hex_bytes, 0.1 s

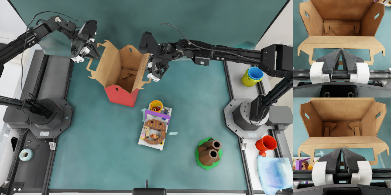R -1 692 454, -55 82 15, 24 -1 97, 0. L -218 690 515, 54 83 -13, -24 0 -97, 0. Camera 906, -1 91 42, 100 1 0

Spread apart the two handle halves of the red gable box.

7F17FA805800800800FFF7ED7FE805800800800FFF
